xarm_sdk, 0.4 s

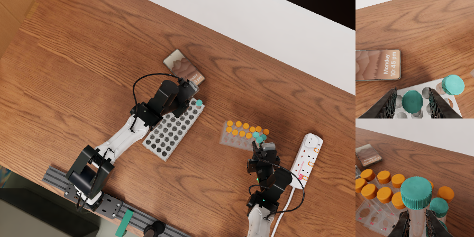R 417 -185 137, 77 50 -39, 54 -84 -1, 14. L 467 101 143, 65 -34 -68, -43 -90 5, 32. Camera 159 -11 1470, 16 8 -98, 44 -90 0
right.set_servo_cartesian([417.0, -184.7, 137.2, -178.1, -67.3, 31.0])
right.set_gripper_position(136)
left.set_servo_cartesian([466.5, 101.0, 142.9, 175.9, -46.9, -22.2])
left.set_gripper_position(308)

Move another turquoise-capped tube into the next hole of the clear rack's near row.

right.set_servo_cartesian([416.9, -182.2, 136.0, -179.4, -67.2, 33.6])
right.set_gripper_position(87)
left.set_servo_cartesian([464.6, 99.3, 130.2, 174.5, -45.2, -21.8])
left.set_gripper_position(304)
